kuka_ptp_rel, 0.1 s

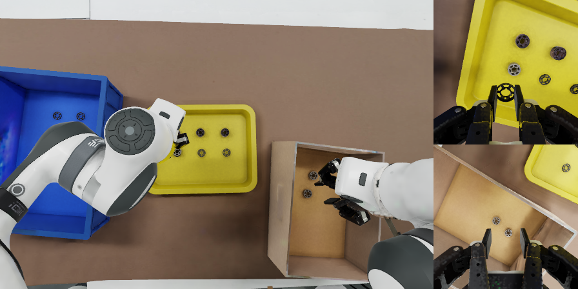R joints 31 -23 -15 -132 4 108 -98, 398 -273 224, -10 14 -98, 90 43 -3, 43. L joints -22 9 -18 -111 3 120 -53, 501 106 124, -2 -1 -100, 32 -95 0, 24. Camera 457 2 862, 8 -4 -100, 0 -100 4

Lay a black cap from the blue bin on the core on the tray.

R: PTP_REL {A1 -0.89, A2 -0.51, A3 -0.21, A4 -2.33, A5 -0.13, A6 2.13, A7 0.94}
R: GRIP(42.9)
L: PTP_REL {A1 -0.13, A2 0.41, A3 -0.08, A4 -0.11, A5 -0.06, A6 0.58, A7 0.15}
L: GRIP(0.0)
